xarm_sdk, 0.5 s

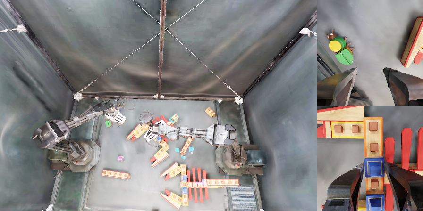R 147 41 79, 25 25 -94, 70 -71 0, 30. L 190 275 107, -3 2 -100, -47 -88 -1, 46. Camera -220 17 1235, 43 -1 -90, 2 -100 2
right.set_servo_cartesian([147.1, 41.4, 79.3, -179.7, -20.7, 44.4])
right.set_gripper_position(372)
left.set_servo_cartesian([190.4, 275.2, 107.4, -179.6, 1.9, -27.8])
left.set_gripper_position(573)

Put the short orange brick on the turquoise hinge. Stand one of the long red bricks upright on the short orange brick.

right.set_servo_cartesian([143.9, 36.8, 69.3, -180.6, -19.2, 45.0])
right.set_gripper_position(591)
left.set_servo_cartesian([190.5, 275.1, 107.5, -179.7, 1.9, -27.8])
left.set_gripper_position(581)
